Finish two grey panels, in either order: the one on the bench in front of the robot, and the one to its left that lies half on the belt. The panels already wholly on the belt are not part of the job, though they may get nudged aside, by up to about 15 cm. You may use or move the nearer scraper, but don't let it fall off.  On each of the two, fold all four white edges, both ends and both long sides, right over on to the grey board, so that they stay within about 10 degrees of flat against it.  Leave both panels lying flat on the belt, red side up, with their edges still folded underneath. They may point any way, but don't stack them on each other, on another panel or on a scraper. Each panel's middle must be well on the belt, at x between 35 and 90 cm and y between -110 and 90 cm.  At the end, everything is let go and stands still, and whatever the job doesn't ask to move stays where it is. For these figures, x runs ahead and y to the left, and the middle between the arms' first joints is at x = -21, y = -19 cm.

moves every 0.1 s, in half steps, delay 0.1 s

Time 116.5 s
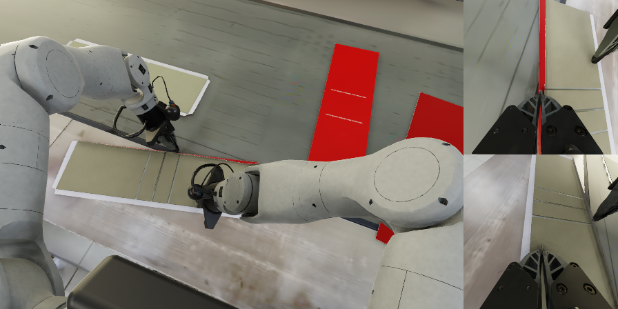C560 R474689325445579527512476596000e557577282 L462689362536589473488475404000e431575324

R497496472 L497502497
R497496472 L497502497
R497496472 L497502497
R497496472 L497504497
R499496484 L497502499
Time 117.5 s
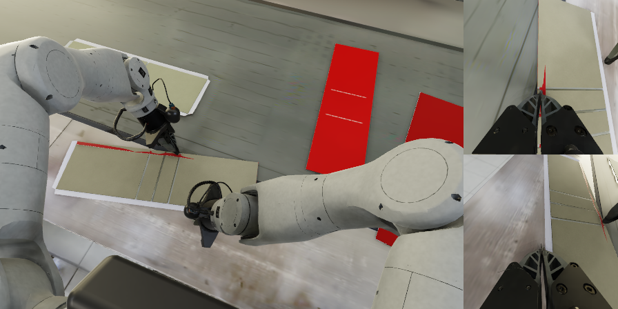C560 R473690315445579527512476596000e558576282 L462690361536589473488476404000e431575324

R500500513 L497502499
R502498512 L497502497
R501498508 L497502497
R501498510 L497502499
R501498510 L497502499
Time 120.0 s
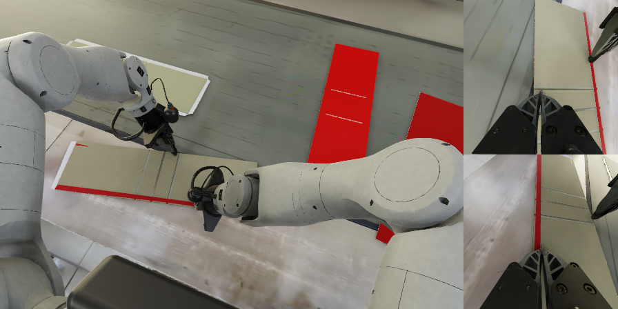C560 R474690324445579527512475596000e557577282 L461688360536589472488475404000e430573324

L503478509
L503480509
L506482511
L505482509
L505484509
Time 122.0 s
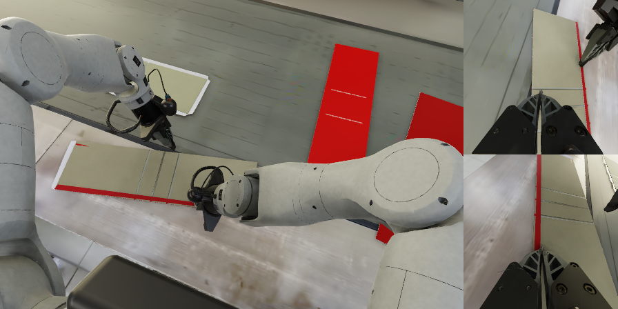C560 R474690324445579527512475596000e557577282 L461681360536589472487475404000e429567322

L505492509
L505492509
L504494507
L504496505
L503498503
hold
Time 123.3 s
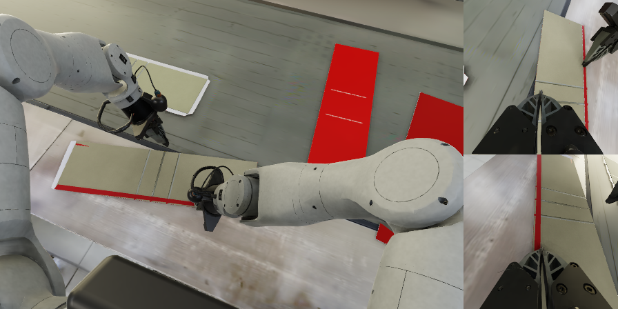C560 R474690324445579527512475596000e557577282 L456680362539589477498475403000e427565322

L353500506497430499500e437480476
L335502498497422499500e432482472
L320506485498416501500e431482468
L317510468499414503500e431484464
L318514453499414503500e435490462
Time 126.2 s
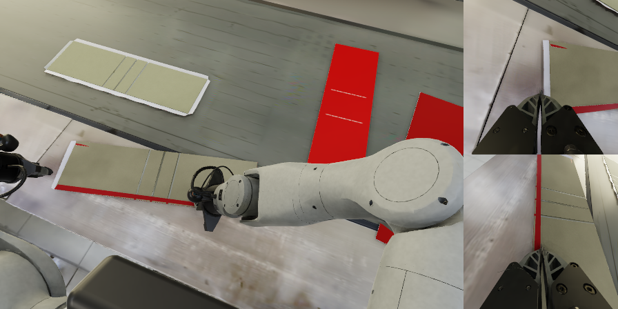C560 R474690324445579527512475596000e557577282 L373689345527590534596476487000e394562306

L501508497
L502506499
L500506500
L500508500
L499508498
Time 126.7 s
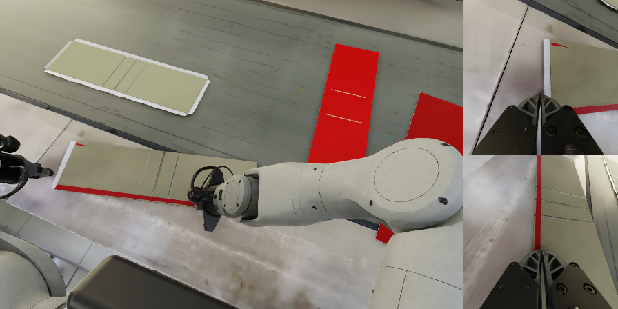C560 R474690324445579527512475596000e557577282 L373690345527590534596476487000e394563306

L501508497
L500506500
L500502500
hold
hold
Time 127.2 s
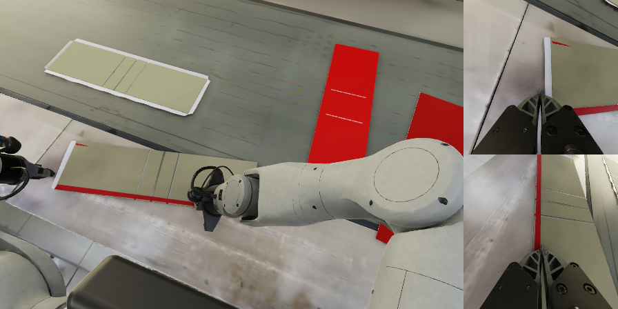C560 R474690324445579527512475596000e557577282 L373691345527590534596476487000e393564306

hold
L499502498
L499504498
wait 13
L504502499
L506500498
L508500499
L510500499
L508500499
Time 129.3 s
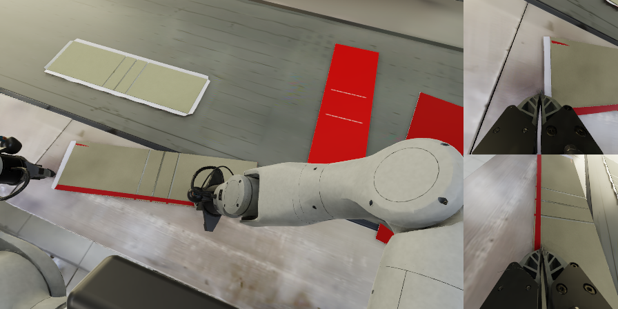C560 R474690324445579527512475596000e557577282 L373691345527590534596477487000e393564306

L508500499
L508496499
L508494499
L504492501
L504492501
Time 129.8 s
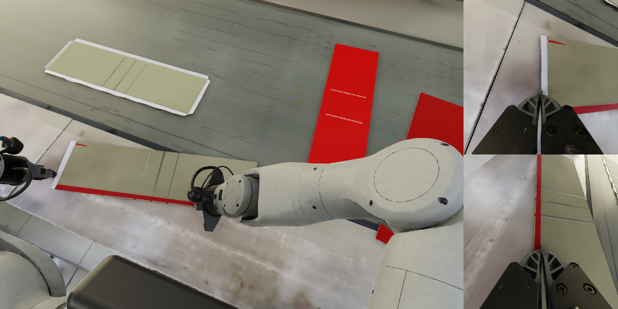C560 R474690324445579527512475596000e557577282 L375691344527590534596476487000e394563306

L507492502
L507492502
L509492501
L509492501
L511494501
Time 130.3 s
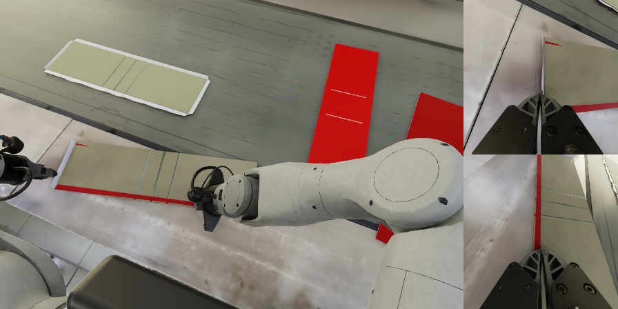C560 R474690324445579527512475596000e557577282 L376689344527590533596476487000e396561306

L511496503
L503492503502500514500
L497488503504500526500
L503484501504500532500
L504484501504500532500
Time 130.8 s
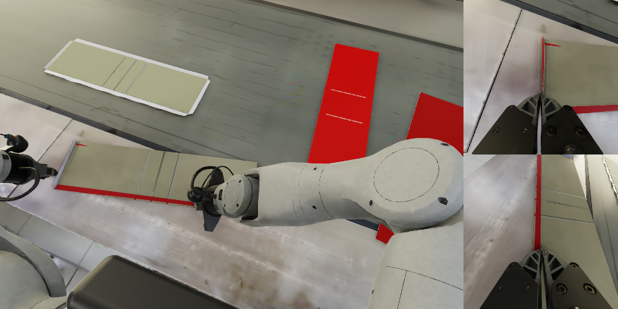C560 R474690324445579527512475596000e557577282 L377688344518592535598486487000e400557308

R499490492499500498540 L509488501502502518500
R497482484499500498540 L511494501
R497478478498500501532 L505496503
R496474480501500502512 L505498503502500499532
R494468487 L503500503502500499532
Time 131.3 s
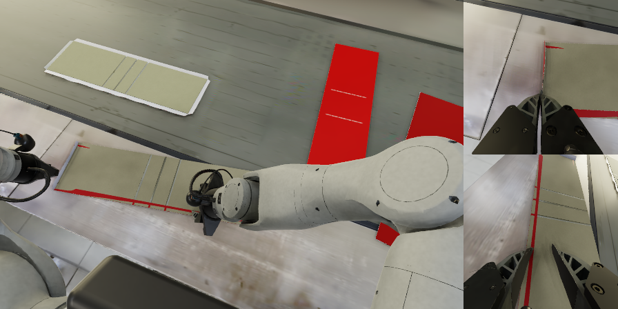C560 R475688320446580526512476596040e557575282 L378686344505593537599500486004e407553310

R492468488 L503500501500498500523
R496470495515500501500 L503510501500498500505
R500470500527498499500 L503518501
R501474496531496498500 L500524500
R501474497532498500500 L499524498
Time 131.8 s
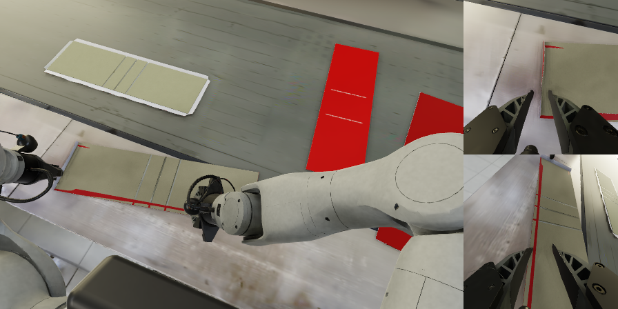C560 R474682318446576536511464593041e559572280 L378688344505593537599500487031e407554311

R502476493532498500500 L499514498500500500469
R504478492532498500500 L499506498500500500469
R501480491530498501500 L500502500500500500482
R501480491529498499500 L500500500
R499480492531496498500
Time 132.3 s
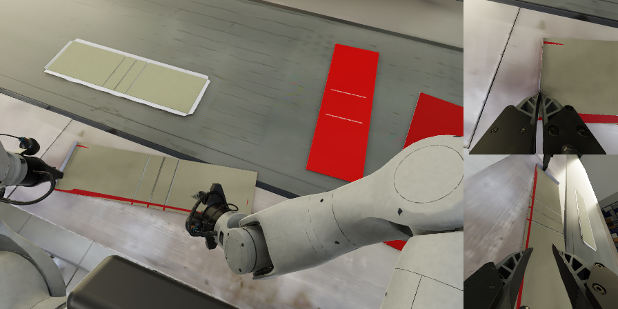C560 R476677318446563557510438578041e560573280 L378690344505593537599500487002e406556311

R499480492532496500500
R501480491530498501500 L501490502490500501499
R501480491529498499500 L501478502480500502499
R500484494525498500500 L499470511480502504499
R500488494519498500500 L498470513482502504499
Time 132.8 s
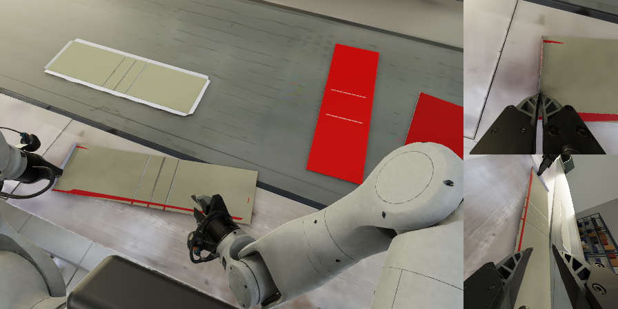C560 R477672317446545571507418557041e558578282 L378688343504596527599499487002e409554312

R501488496516500499500 L497474511482502504499
R500488500515500501500 L497478511484500503499
R496492501507498502500 L499482511486500502499
R498494507 L501484510486502502499
R497490511 L501484510488502502499
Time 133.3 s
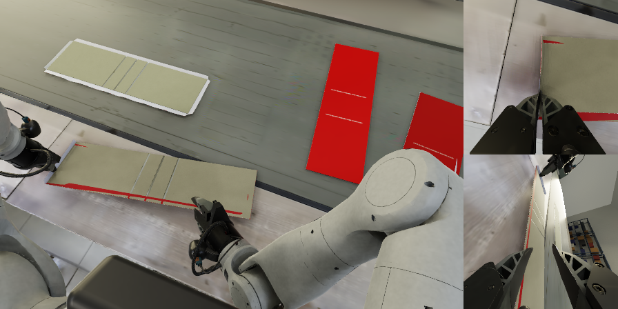C560 R478671315445538575506413549041e558582282 L378683345502599512599499487002e415552313

R498488513 L501486510491502503499
R497488511 L501488508491500503499
R497488511 L503490508490500501499
R499490509 L502492506494502500499
R499490509 L501494504494502502499
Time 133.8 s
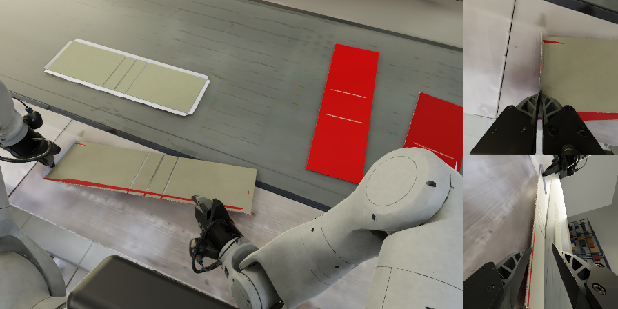C560 R478671316445538574505413549041e558582282 L378680346501600502599500487002e418552315

R499490509 L501494504492500503499
R499490511 L503492508494502500499
R499492509 L500492506494502500499
R497494505 L499494504494500502499
R499494504 L501496504494500502499
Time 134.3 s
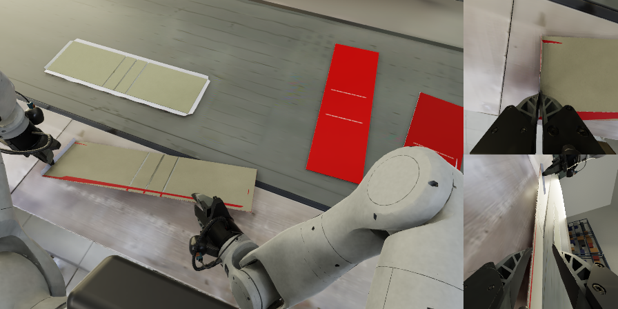C560 R478670318445537575506413548041e558581282 L378678347500600496599500487002e420553316

R499496504 L501496504
R499498504 L501496504496502501499
R499496504 L501496504
R499496503 L502494506496500499499
R501498502 L501494504494500500499
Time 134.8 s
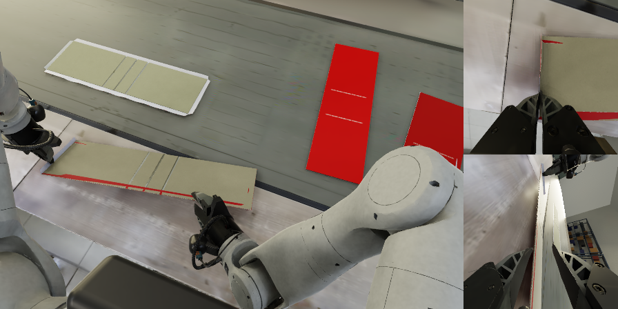C560 R478670318445537575506412548041e558581282 L378677347499600492599500487002e421554316

R501498502 L499496504494500502499
L501496502
R501498504 L501494504496502501499
L501494504494502500499
L501496504
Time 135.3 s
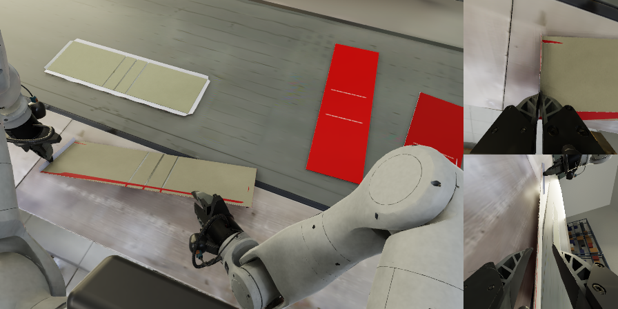C560 R478669319445537575506413548041e558580282 L378676348499599488599500487002e422555317

hold
hold
hold
R502506512
R503512522
R502514527
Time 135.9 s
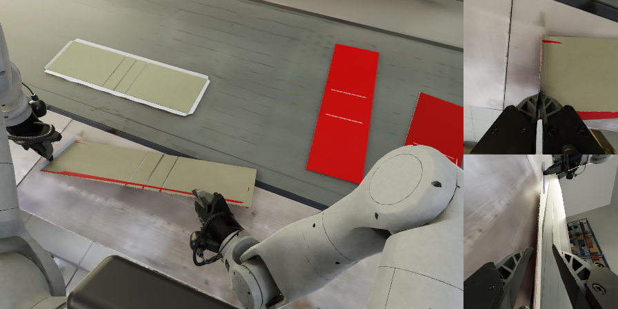C560 R478670320445537575506412548041e558580282 L379676348499599487599500486002e422556317

R501518523
R503518522500500500495
R503518522500500500495
R503516522
R503516522
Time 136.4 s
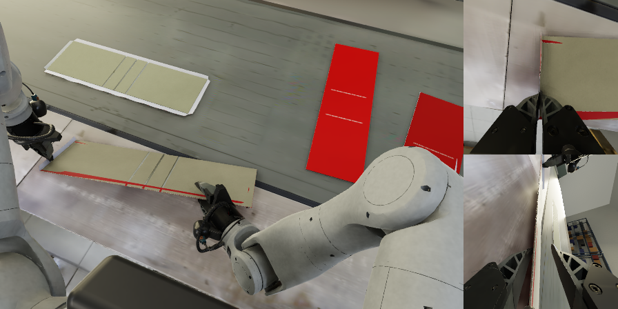C560 R479673327445537575507412548037e557582283 L379676348499599487599500486002e422556317

R502512512
R499504504499500498463
R497500499498500501463
R498496501500500500477
hold
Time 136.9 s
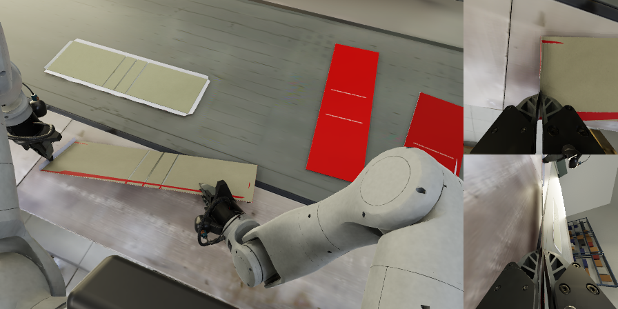C560 R479674330445537575507413548003e556582283 L379676348499599487599500486002e422556317

hold
hold
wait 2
L500502500502500499515
L499506498503500501516
L504500501503498501512
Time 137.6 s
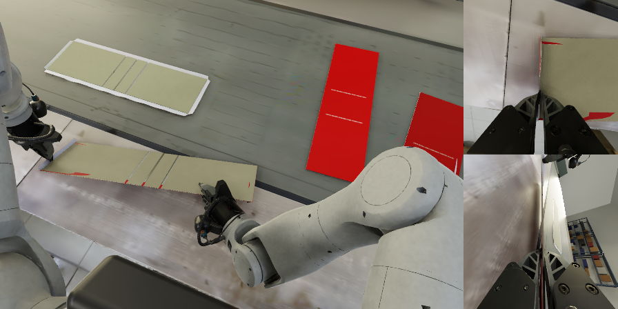C560 R479674330445537575506412548003e556582283 L379676348498599487599500486009e422556317

L509494503
L512492504
L513496502
L515500499
L515502499
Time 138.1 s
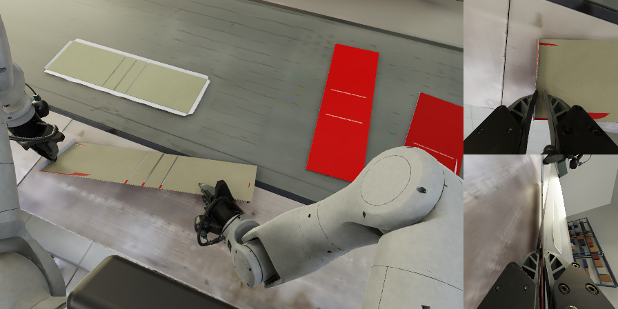C560 R479674330445537575506412548003e556582283 L381675348498599488599500487016e423555317

L514506498
L511510496
L508508497
L504506499
L504492505
